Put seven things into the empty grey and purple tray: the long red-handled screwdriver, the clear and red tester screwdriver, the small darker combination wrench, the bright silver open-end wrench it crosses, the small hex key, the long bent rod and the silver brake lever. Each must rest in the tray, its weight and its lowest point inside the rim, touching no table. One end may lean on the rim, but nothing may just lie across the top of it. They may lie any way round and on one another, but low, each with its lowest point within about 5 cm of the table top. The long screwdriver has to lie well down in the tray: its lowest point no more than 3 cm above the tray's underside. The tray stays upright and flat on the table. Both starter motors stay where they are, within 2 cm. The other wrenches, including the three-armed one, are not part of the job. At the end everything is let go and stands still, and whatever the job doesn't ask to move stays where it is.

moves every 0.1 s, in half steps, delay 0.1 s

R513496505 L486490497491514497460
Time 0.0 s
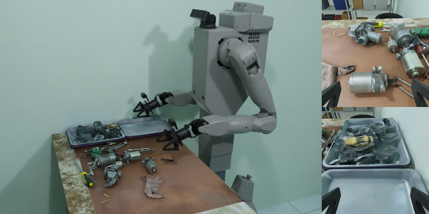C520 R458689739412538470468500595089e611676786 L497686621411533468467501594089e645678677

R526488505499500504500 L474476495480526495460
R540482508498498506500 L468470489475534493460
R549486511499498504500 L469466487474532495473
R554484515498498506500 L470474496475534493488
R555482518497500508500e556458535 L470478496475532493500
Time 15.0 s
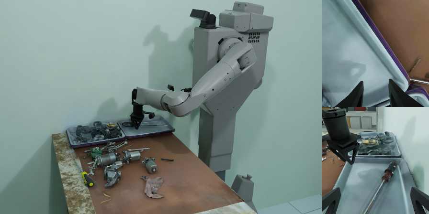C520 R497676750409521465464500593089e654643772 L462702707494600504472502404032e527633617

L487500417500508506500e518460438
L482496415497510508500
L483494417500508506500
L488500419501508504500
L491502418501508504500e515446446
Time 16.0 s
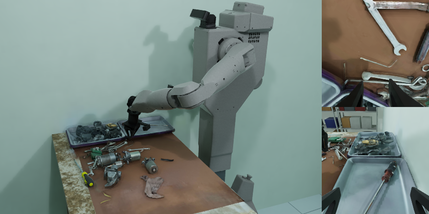C520 R497676750409521465464500593089e654643772 L455700672485599509455501411032e536615593

L488504421
L491508431499502502500
L494504457
L498514470
L497516473
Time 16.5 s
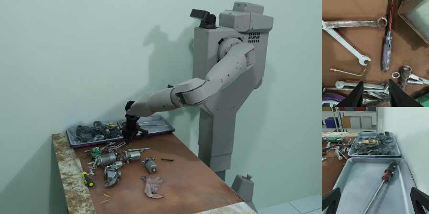C520 R497676750409521465464500593089e654643772 L454702658485598509453501412032e540610588

L496518475
L498514482e511516498
L500516489e511522500
L502520494
L510526497
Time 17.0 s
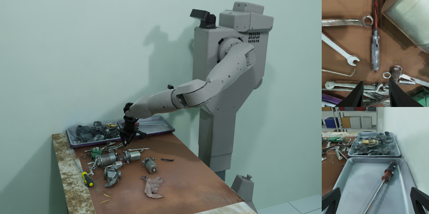C520 R497676750409521465464500593089e654643772 L451704655483598509453500412032e541612588

L507524498
L503520499
L500518500e507522505
L501512503e508520503
L508512503
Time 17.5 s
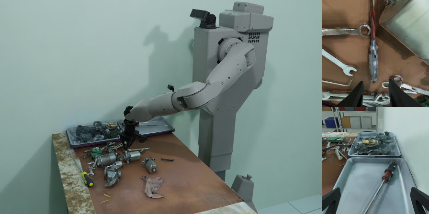C520 R497676750409521465464500593089e654643772 L452708655483598509453500412032e541614588

L507508498
L505504498
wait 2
L503512497
L506522496
L504518495
